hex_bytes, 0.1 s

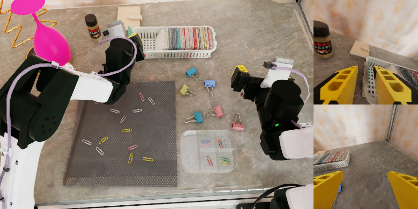R 278 596 401, 7 25 97, 99 12 -10, 93. L -97 633 556, 5 25 97, 94 -35 4, 33. Camera 703, -1 89 45, 100 1 0

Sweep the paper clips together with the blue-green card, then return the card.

8008008008008008000007FE7FA802800800800A8B
